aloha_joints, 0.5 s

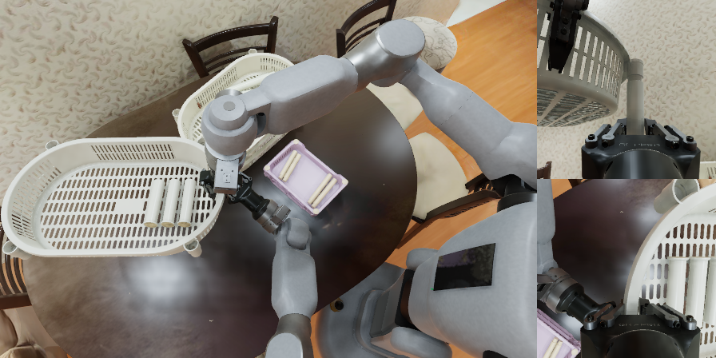R joints 36 72 -63 71 12 -30 -81, 593 -14 363, 18 14 -97, 91 35 22, 12. L joints 11 -79 71 -70 -40 -31 -67, 664 -115 314, 90 -25 36, -24 -97 -7, 26. Camera 368 218 1107, 15 -40 -90, -93 -36 0
[0.197, -1.370, 1.245, -1.221, -0.691, -0.544, -1.172, 0.26, 0.626, 1.262, -1.105, 1.246, 0.204, -0.525, -1.405, 0.11]

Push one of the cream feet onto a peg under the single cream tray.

[0.222, -1.351, 1.160, -1.261, -0.656, -0.481, -1.132, 0.00, 0.626, 1.262, -1.106, 1.245, 0.202, -0.524, -1.405, 0.00]
